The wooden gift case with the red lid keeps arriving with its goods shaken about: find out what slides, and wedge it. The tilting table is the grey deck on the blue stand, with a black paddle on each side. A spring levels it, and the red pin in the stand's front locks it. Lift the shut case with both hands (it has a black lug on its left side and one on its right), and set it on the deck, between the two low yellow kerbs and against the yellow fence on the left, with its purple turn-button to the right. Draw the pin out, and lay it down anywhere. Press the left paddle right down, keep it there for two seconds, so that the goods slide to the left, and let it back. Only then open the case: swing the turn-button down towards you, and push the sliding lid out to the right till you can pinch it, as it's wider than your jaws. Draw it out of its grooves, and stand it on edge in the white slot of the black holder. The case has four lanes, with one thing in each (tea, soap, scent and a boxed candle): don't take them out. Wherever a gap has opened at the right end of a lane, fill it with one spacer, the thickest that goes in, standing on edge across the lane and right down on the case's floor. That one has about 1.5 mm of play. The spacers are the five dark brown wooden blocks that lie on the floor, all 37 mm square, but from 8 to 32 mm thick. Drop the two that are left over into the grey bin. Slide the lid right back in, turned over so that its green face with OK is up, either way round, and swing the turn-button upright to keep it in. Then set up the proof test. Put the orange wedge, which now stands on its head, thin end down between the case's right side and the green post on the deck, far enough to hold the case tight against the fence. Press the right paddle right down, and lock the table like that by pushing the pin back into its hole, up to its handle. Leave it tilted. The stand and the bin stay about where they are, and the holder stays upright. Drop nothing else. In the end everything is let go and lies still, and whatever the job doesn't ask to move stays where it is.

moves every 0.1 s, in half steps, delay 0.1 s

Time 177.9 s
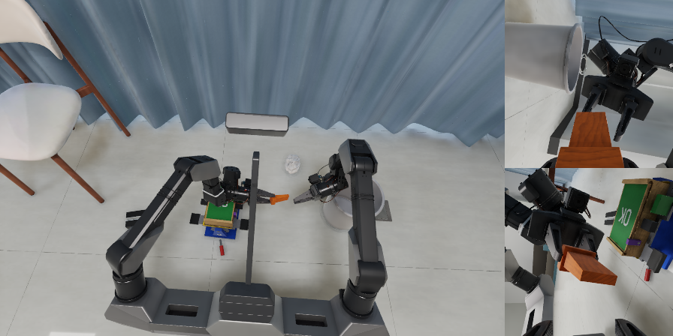C561 R544739346410528468522595521042 L525741350599507487509402517038

R458536498533484484500 L478518531476484527490
R456536497533484484500 L478516531478482527490
R456536495531486484500 L476516533478482527490
R454536493531488484500 L476516529477482525490
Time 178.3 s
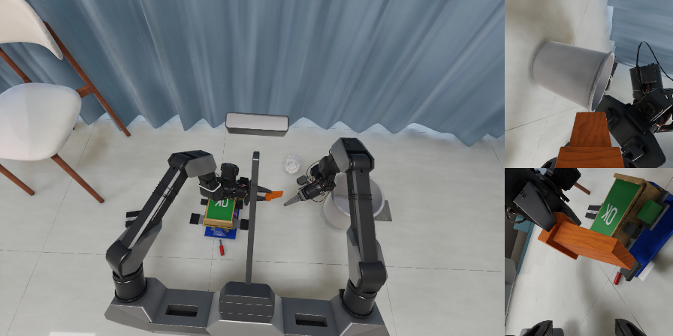C561 R536749347418547468530584545042 L521745356597525496525410536038

R454538493531488482500 L474516532478480527490
R451538491531488482500 L474516530478480527490
R449536489531490484500 L476514529479480525490
R449536485529492484500 L474516530479480525490
